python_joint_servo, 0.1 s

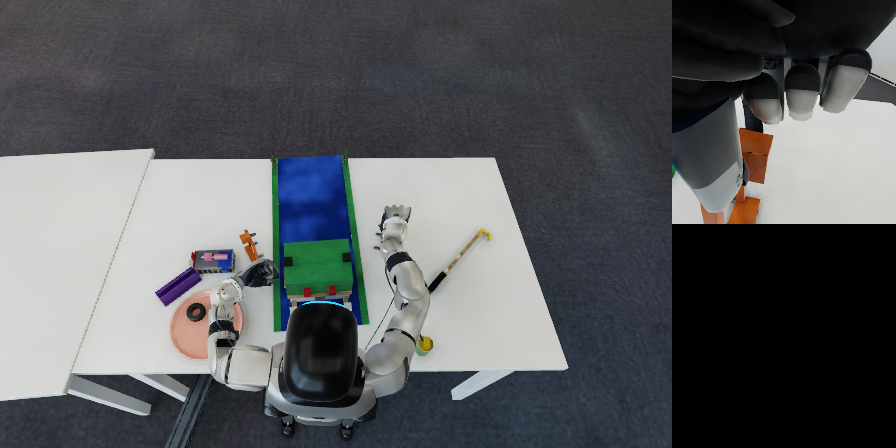R joints -68 -33 76 49 -10 28 18, 454 -169 101, 0 -2 -100, -99 14 -1, 27, tips -12 -78 124, -13 -118 124, -1 -83 78, 13 -85 73, 29 -88 66. L joints -7 26 8 26 15 -23 -43, 296 134 50, -7 -96 -27, 100 -7 0, 0, tips 24 85 127, 20 97 126, 19 80 82, 32 83 74, 44 86 63. Camera -161 -29 1119, 51 1 -86, 5 -100 2
right.servo_j([-1.185, -0.571, 1.323, 0.862, -0.175, 0.491, 0.322])
right.gripper.move(0.027)
right.move_thumb(-0.012, -0.078, 0.124)
right.move_index(-0.013, -0.118, 0.124)
right.move_middle(-0.001, -0.083, 0.078)
right.move_ring(0.013, -0.085, 0.073)
right.move_little(0.029, -0.088, 0.066)
left.servo_j([-0.120, 0.461, 0.135, 0.462, 0.263, -0.399, -0.758])
left.gripper.move(0.000)
left.move_thumb(0.024, 0.085, 0.127)
left.move_index(0.020, 0.097, 0.126)
left.move_middle(0.019, 0.080, 0.082)
left.move_ring(0.032, 0.083, 0.074)
left.move_little(0.044, 0.086, 0.063)

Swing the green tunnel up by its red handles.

right.gripper.move(0.032)
right.move_index(-0.013, -0.117, 0.124)
